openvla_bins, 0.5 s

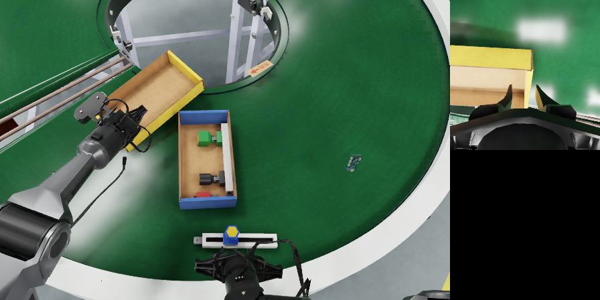R 21 214 745, -6 -12 99, 99 10 7, 51. L -265 -40 890, -30 0 95, -69 69 -21, 30. Camera 850, 5 -48 -88

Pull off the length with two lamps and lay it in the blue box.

126 132 137 132 132 122 155 129 129 128 129 129 128 91
